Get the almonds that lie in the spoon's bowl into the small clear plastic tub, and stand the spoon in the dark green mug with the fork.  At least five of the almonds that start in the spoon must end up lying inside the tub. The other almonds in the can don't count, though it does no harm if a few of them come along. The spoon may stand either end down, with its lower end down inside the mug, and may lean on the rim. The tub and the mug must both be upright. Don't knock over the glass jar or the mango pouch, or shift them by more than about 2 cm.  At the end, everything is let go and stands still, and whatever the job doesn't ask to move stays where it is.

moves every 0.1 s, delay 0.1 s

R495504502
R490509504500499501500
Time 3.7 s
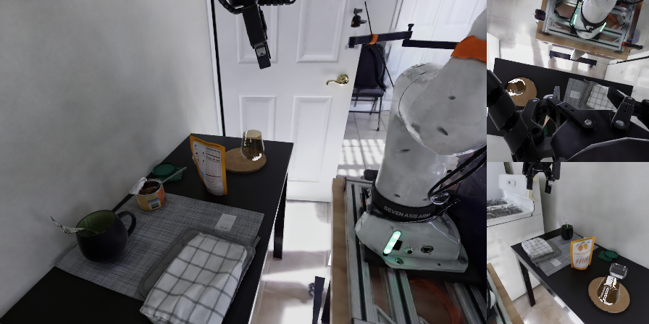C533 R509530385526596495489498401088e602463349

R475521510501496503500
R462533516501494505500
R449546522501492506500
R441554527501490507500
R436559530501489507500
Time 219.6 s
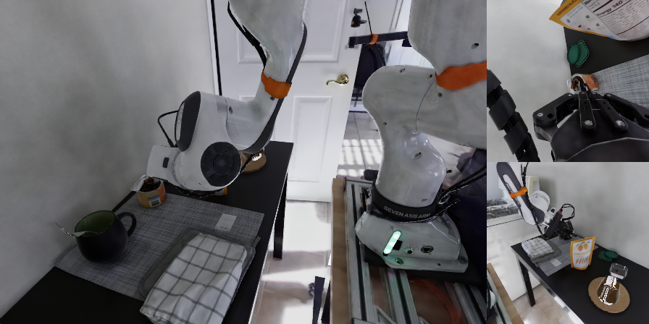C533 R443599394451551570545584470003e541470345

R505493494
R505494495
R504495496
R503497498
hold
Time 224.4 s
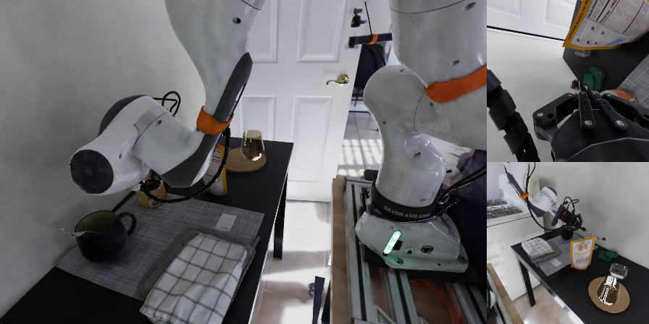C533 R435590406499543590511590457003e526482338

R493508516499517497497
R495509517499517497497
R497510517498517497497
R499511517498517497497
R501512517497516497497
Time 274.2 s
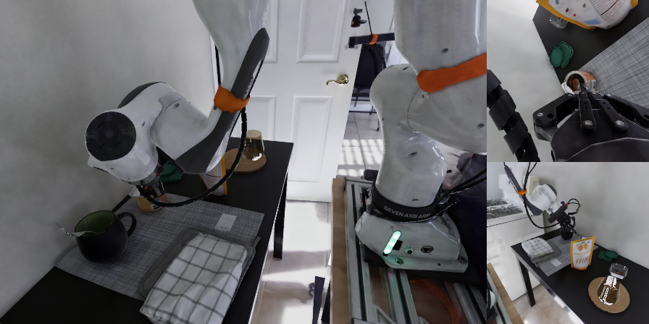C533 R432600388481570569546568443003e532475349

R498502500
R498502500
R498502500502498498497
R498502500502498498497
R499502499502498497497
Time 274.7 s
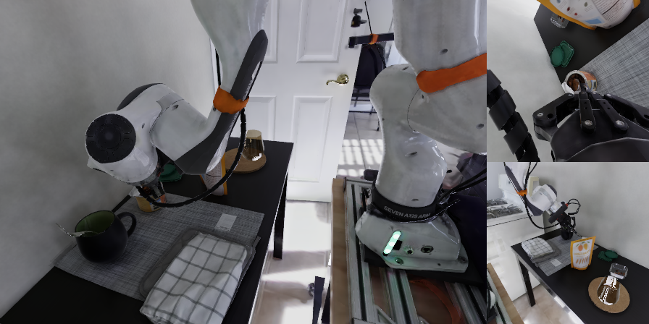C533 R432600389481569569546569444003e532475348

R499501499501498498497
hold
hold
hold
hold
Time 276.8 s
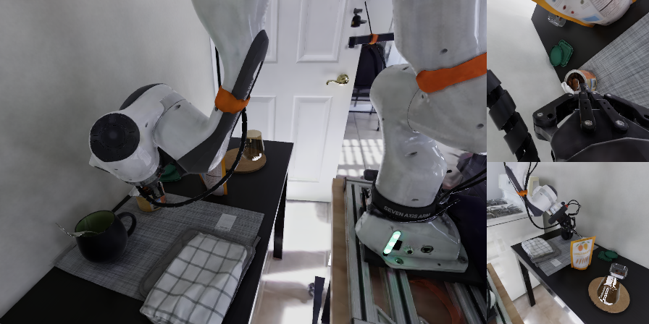C533 R432601389479570568542569441003e532475349

R511502504492503509497
R510502503493502507497
R508501502495502505497
R508501501496502503497
R507501501497501503497
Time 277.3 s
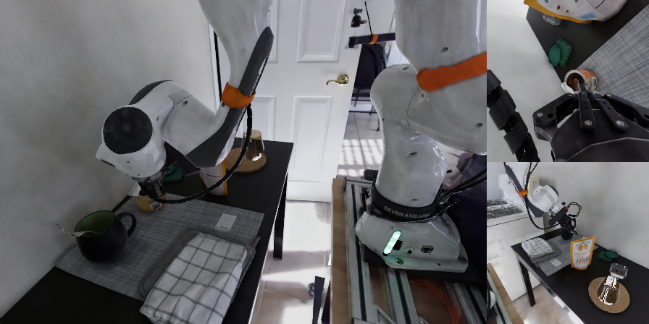C533 R432601389476572565537569438003e533474350

R507501501497501503497
R507501501497501503497
R507501501497501502497
R507501501497501502497
R507500501497501502497
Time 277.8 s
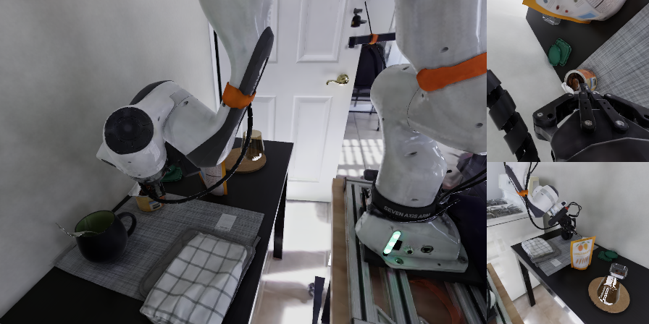C533 R432601389475572565536569437003e534474350

R507501501497501501497
R506501500
R505501500
R504501500
R502501500
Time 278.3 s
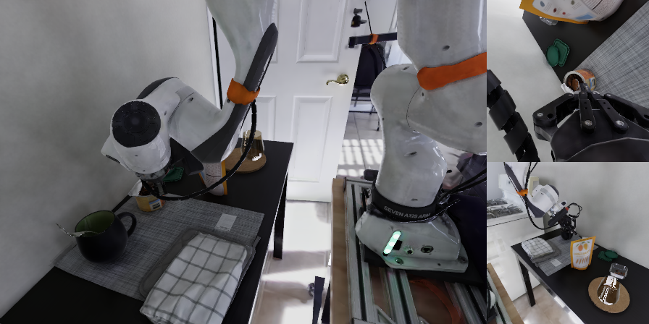C533 R434601390474573563534568435003e535473351

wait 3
R500500500
R500499501
hold
R499498501500499499497
R499498502
R498498502
R497498503
R497498503501498498497
R496498503501498498497
R496498504501498498497
R496498504501498498497
R496498504501498498497
R496498504501498498497
R496499503
R496499502
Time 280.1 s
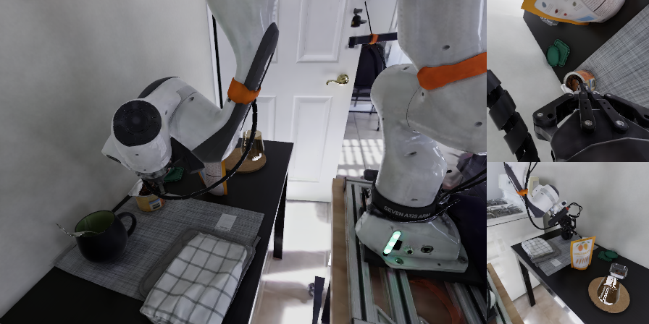C533 R434601390474573563536568436003e535473351

R496499501
R496499500
R497500499
R497500499
R497500499
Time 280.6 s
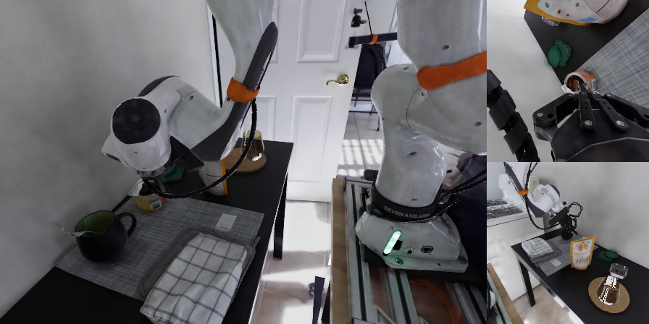C533 R434601391475573563537568436003e535473352

R497500499
R497500499
R498500498
R498500499
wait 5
R499500500
R498499500
R498499501501500499497
R498499501
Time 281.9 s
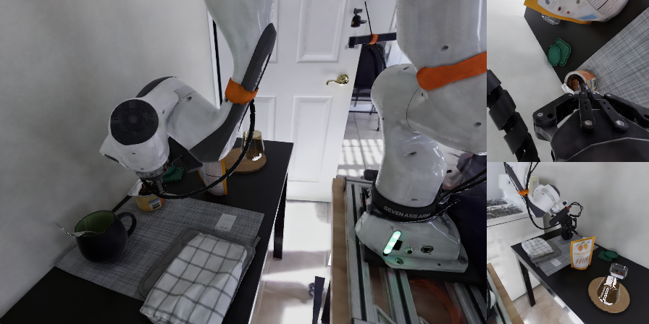C533 R433601391475573563537568436003e534473351

R499500502
R499499502
R500499502
R501499502
R501499502
R501499502
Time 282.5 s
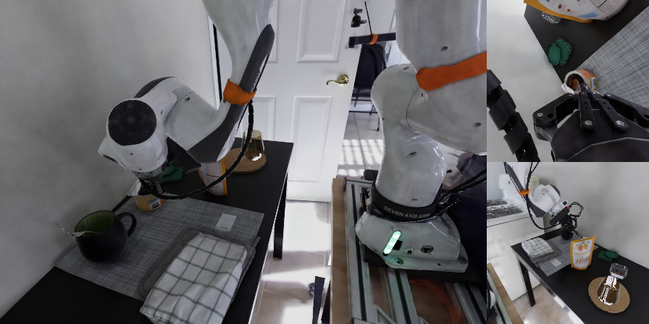C533 R432601391475573563537568436003e534473351

R501499502
R501499502
hold
hold
hold
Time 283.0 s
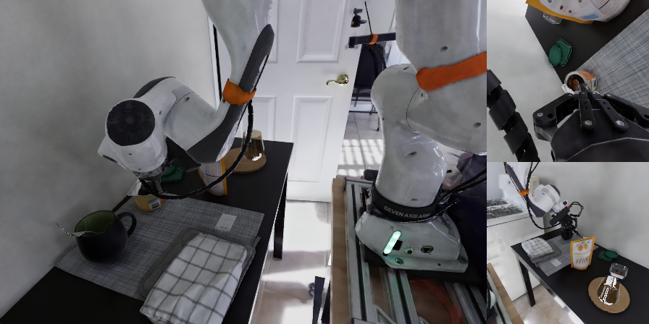C533 R432601391475573564538568437003e534473351

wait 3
R501500501
R501501501
R501501502
R500501502
R500501502
R500501501501499500497
hold
hold
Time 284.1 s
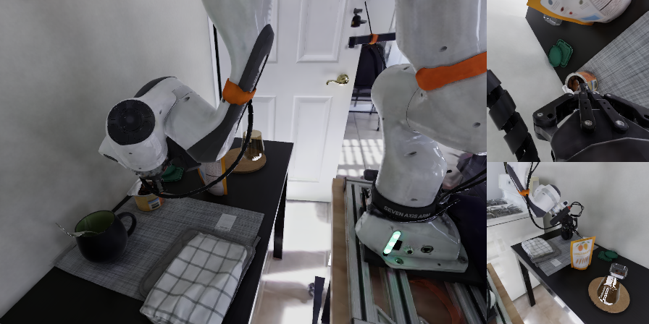C533 R432601392476573564537568437003e534473352

hold
hold
hold
hold
hold
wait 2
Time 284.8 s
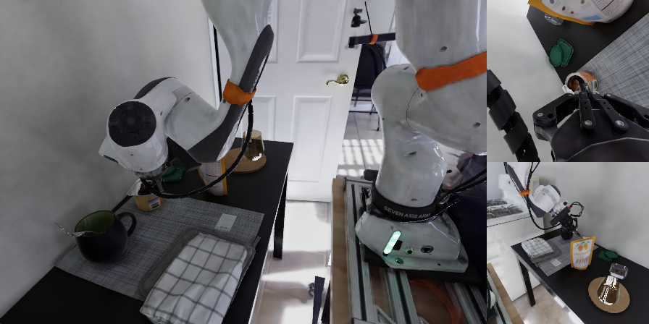C533 R432601392475572564539568438003e534474351

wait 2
R500503498502500501497
R501506496504499500497
R501506496504500500497
R501507496506500500497
R501507496507500500497
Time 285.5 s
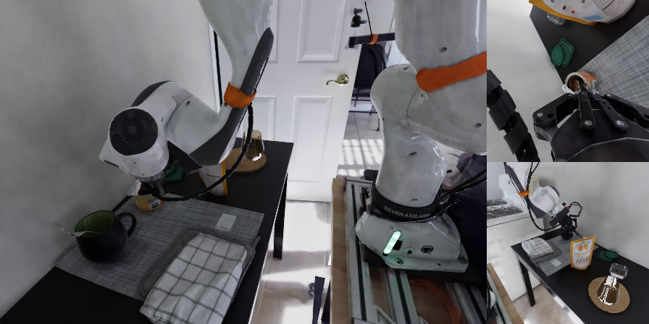C533 R432601391474570567540570441003e533474350

R501506496507500501497
R500506497506500501497
R500505497506500501497
R499505498505500501497
R499503498505500501497
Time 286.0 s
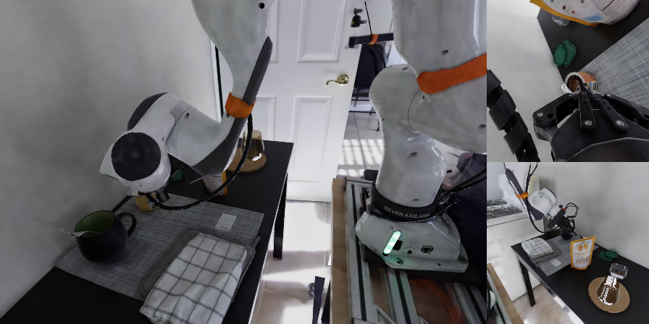C533 R433603390473564572541575448003e531476347

R499502498505500501497
R498501499504501502497
R498499500503501502497
R498498501
R498497501
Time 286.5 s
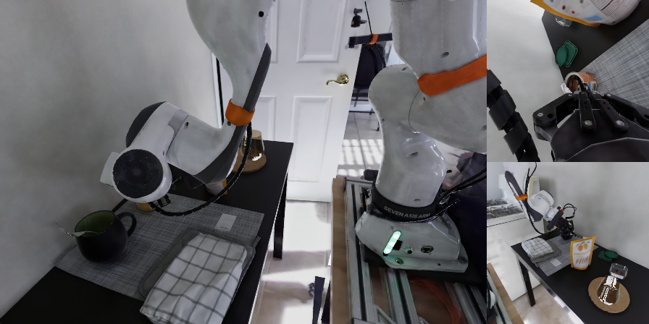C533 R433604389473560575541578452003e530477346

R498497501
R498497501
R498497501
R499498501
hold
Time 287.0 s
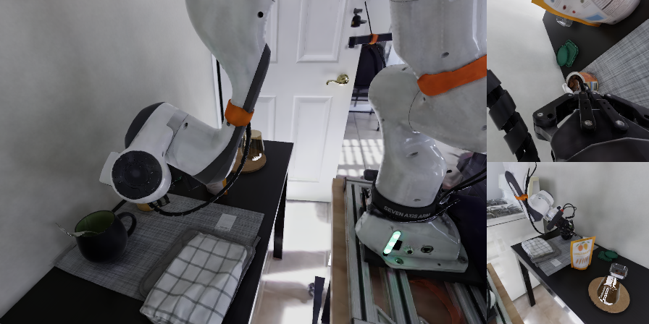C533 R433604389473560576539579452003e529477345

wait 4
R502503499501500500497
R503507498503500500497
R504508497504500501497
R504508497505499501497
R503506496505499501497
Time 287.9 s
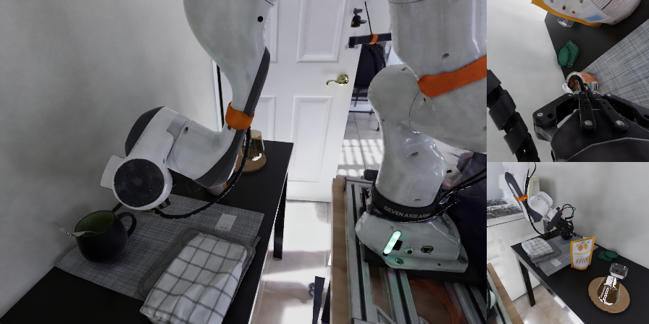C533 R433605389472557577539580455003e529478344

R503504497506500502497
R503501497504500502497
R502500497503500501497
R503499498
R503499498
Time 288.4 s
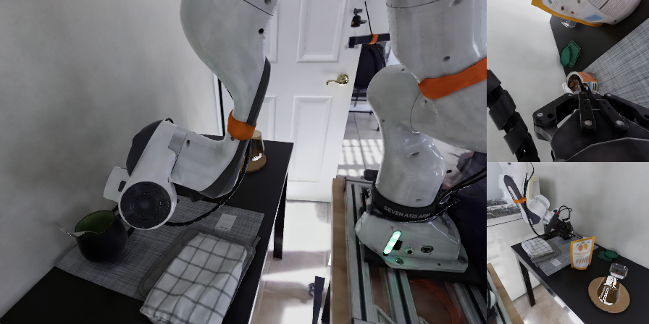C533 R434606387470551580537584460003e527480341

R504499498501500500497
R505499498
R506499497501500499497
R507499497
R508499497
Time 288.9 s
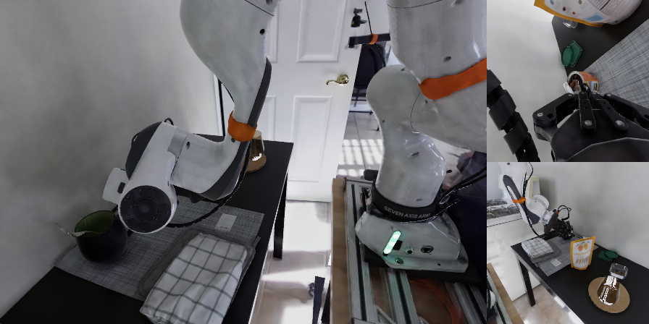C533 R433605386470550581537585462003e527480341

R509499497501500498497
R510499496
R510499496
R511498496500499498497
R511497497
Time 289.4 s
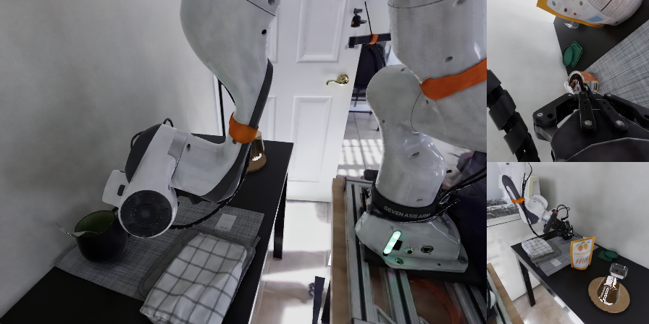C533 R434604386470548582538585464003e528480340

R511496498
R511494498500499499497
R512492498
R512491498500499500497
R513490498499498500497
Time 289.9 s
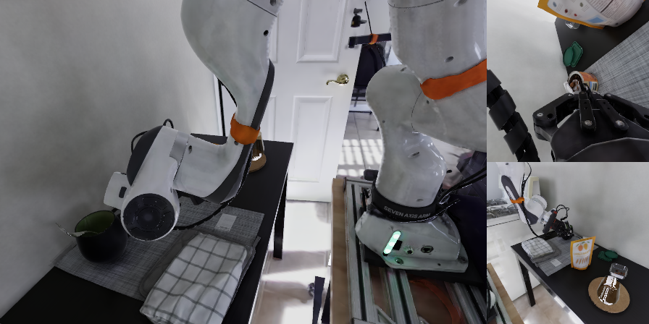C533 R434604385469547582538586465003e528480339

R514488498
R514488499499498500497
R514487499499498501497
R513486499499497501497
R512486500
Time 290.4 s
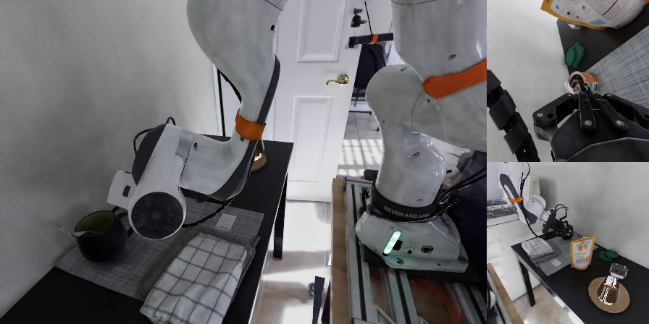C533 R436603385467546582539586467003e530478340

R510487500
R508489500499499500497
R508491500
R508492500
R508492500
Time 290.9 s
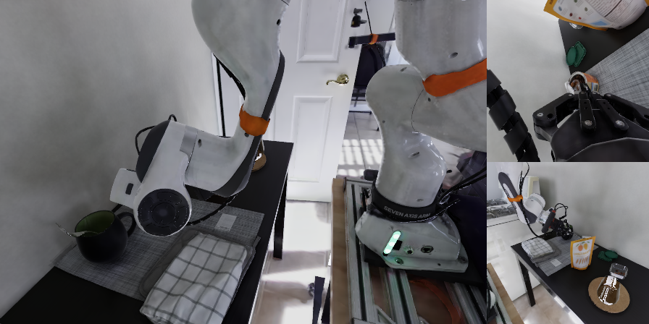C533 R436601385465546582539586468003e531477341

R508492500
R507493500
R506494500
R503496500
hold
hold
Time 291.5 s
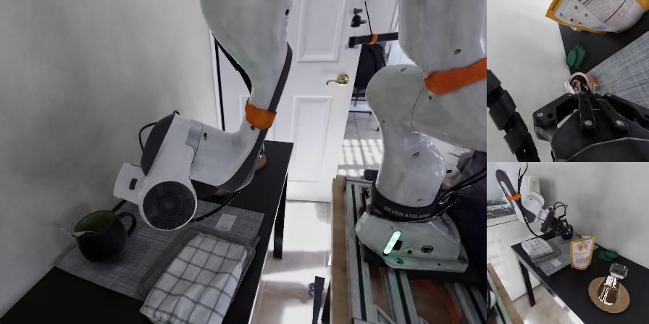C533 R439599385465547581538586467003e534475342

R498501500
R498502500
R498502500
R498502500
R498502500
R498502500
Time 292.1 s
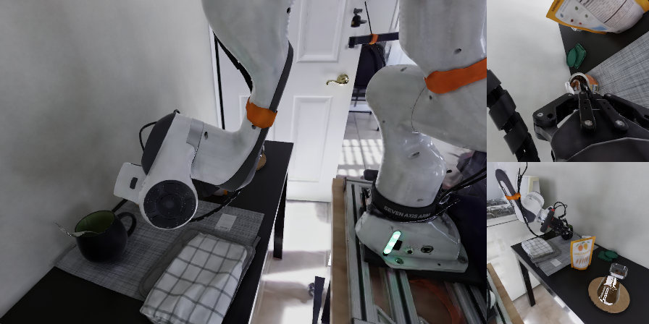C533 R439599385465547581538586467003e534474342

R498502500
R498502500
R498502500
R498502500
R498502500
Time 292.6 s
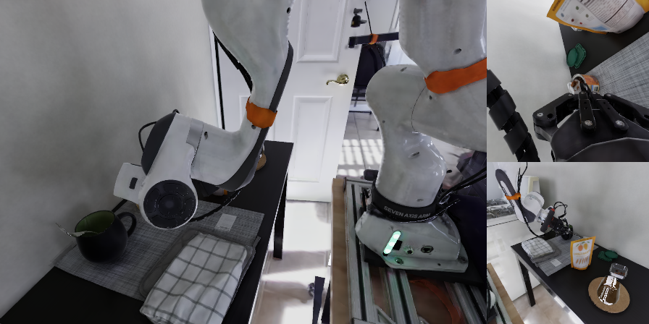C533 R438599385465547581539586467003e534474342

R499502500
R499503501
R500503501
R500502501
hold
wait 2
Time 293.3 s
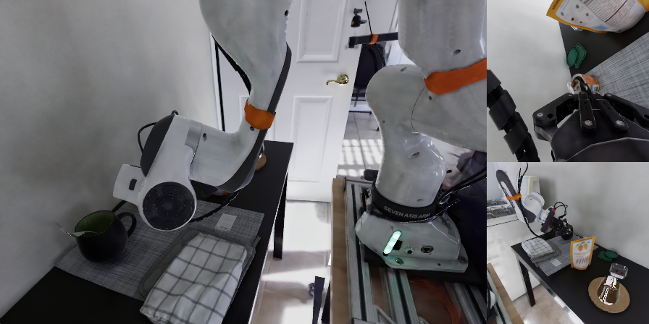C533 R438599385465547581539586468003e533475342

hold
R501499500
R501497500500500501497
R501492500501501502497
R502488500
R502483503502503503497
R502480505503504503497
R502480509502507503497
R502482512501509502497
R500484516501511501497
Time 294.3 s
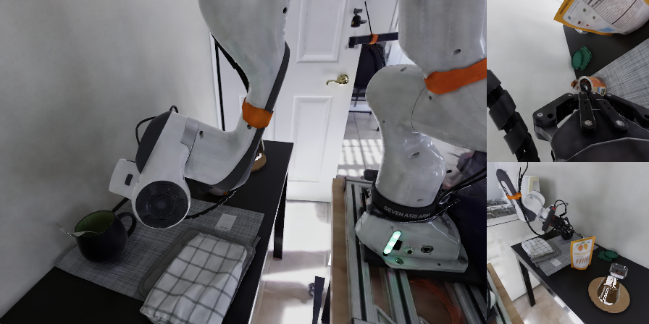C533 R437596388467543584535588469003e533475342

R499485519501513500497
R497489520500515500497
R495493521500516500497
R494498521500517499497
R493502520500517499497
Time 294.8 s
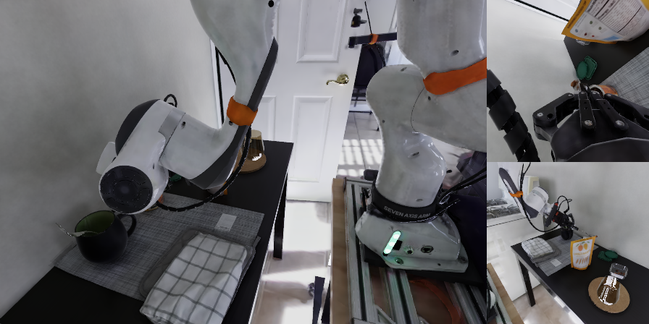C533 R436590394481543588528589463003e532476342

R491504520500517498497
R490505519500518498497
R490505520500518498497
R490505520500518498497
R491506521500518498497
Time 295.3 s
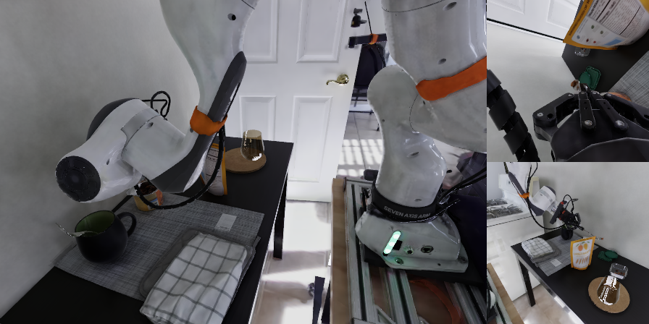C533 R434590402500543590519588458003e524482342

R492507522500518498497
R495508522499518498497
R497509523499518498497
R500511522499517498497
R502511522498516498497
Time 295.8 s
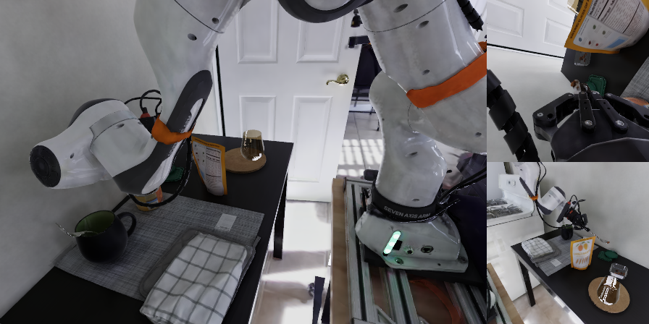C533 R432591411520543588510588454003e516491344

R505512520498515498497
R507512520498514498497
R509512518498513499497
R511513518498513499497
R513513517498512498497
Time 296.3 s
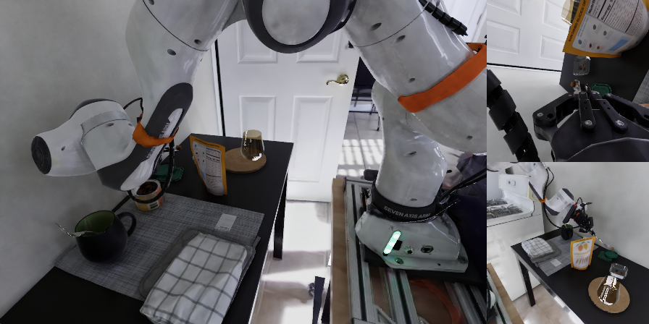C533 R435594420535545582503587451003e511498348

R514513517498512498497
R515513517498511498497
R515513516498511499497
R511510511498508499497
R510508509498507499497
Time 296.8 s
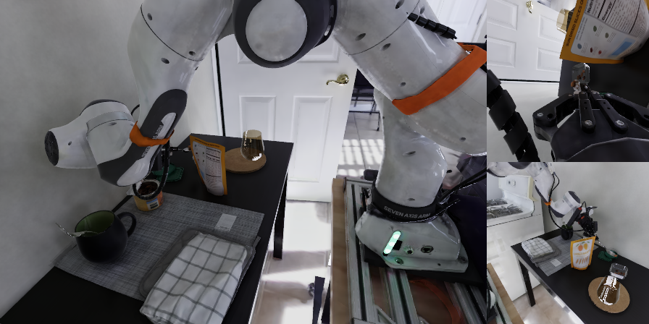C533 R440598427545546577497587450003e508502352

R510507507498507499497
R510507506498507499497
R508506505498506498497
R508506505498505498497
R508506505498505498497
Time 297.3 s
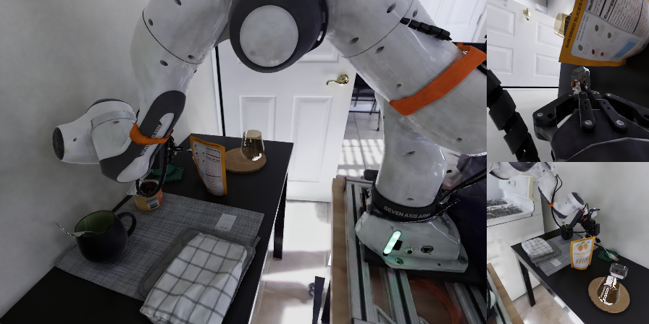C533 R442600430549547573494586449003e507504354

R508506505498505499497
R508505504498505499497
R507505503499504499497
R505504501499504499497
R504503499499503499497
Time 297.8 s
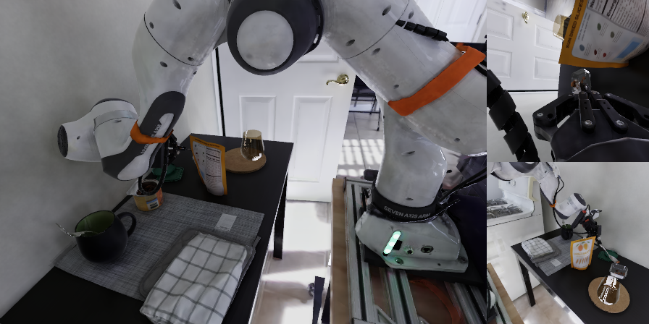C533 R444601432552547572492586449003e506505356

R504503498499503499497
R504503498499503499497
R504502498499503499497
R503502499
R501502500
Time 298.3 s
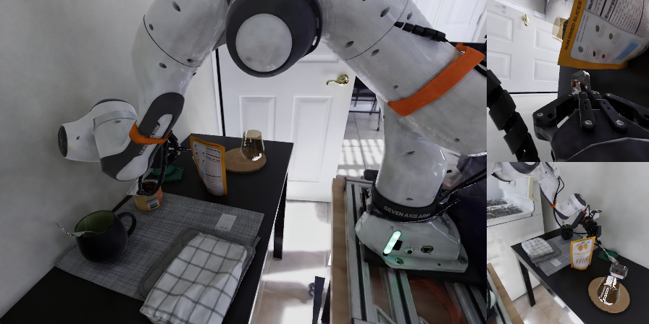C533 R444601432553547570491586449003e506505356

hold
hold
hold
hold
hold
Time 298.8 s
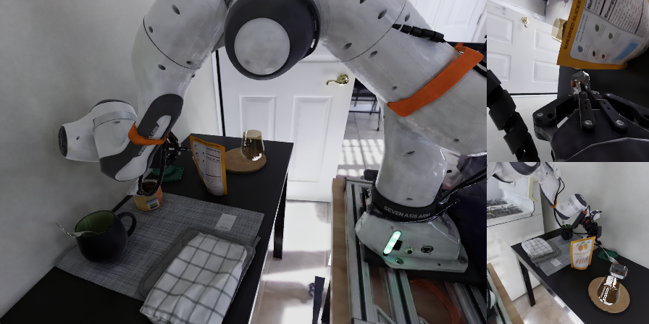C533 R445602432554547570491586449003e506506356

R502497500498500500497
R504495500497500501497
R506493503493500502497
R508491505489499504497
R508491509484499506497
R509493511481498507497
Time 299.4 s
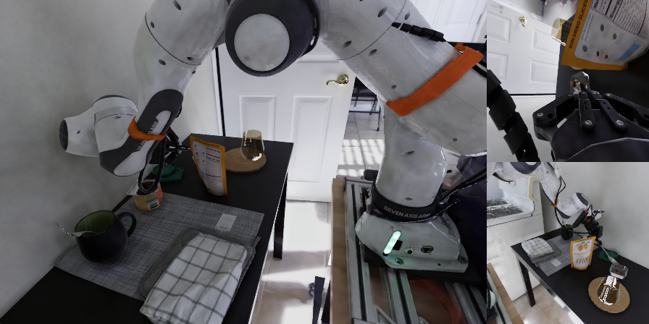C533 R445601434555551567491583444003e506505358

R509493511481497508497
R508494509482497508497
R508493505483497507497
R507492503484497506497
R507492503484496505497
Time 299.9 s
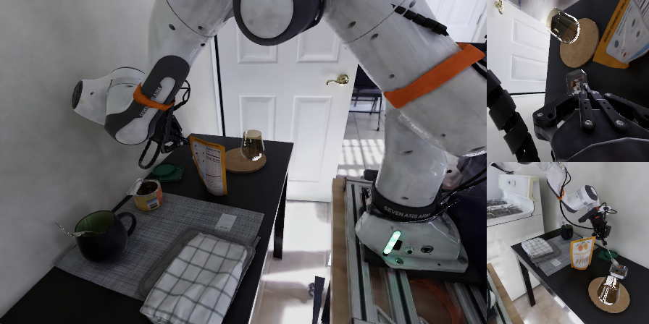C533 R446599440550567555487568428003e511497366

R507492504484496505497
R507493505485496505497
R507493506485496506497
R507494507485496506497
R507494506486497505497
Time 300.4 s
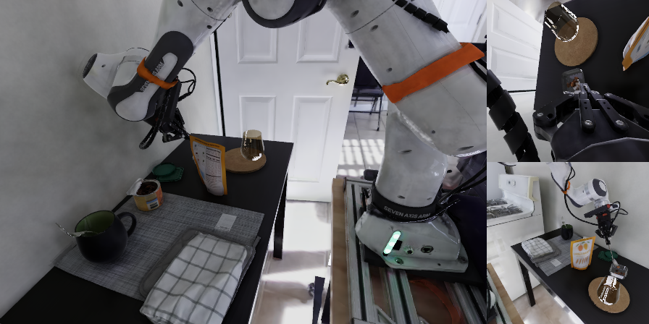C533 R446596445546578542487553416003e515493372

R506495504489497504497
R504497502491498504497
R503498502492498504497
R502498502491498504497
R503499503492498503497
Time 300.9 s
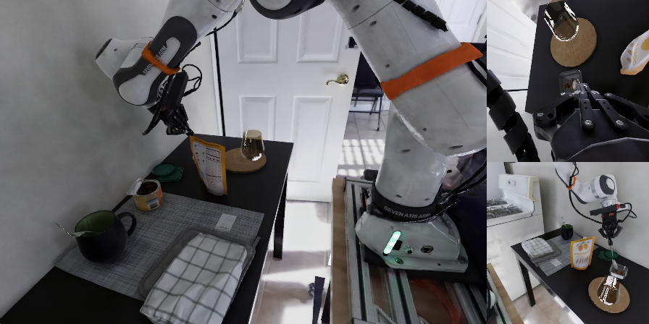C533 R449595447543584532487541410003e518491376

R504499503493498503497
R503499501495498502497
R503499498497499502497
R501498496
R501498496
